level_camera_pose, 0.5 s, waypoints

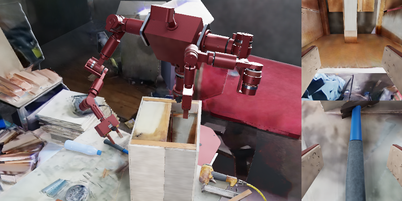R -206 1377 1593, 58 71 -41, -58 0 -81, 63. L 170 975 1329, -1 100 0, 15 1 99, 65. Camera 1450, 0 56 83, 100 0 0
R448844648558571459442500419063 L543744582499600500515501599065

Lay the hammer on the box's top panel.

R456857642556570457440500420063 L543744582499600500515500599063
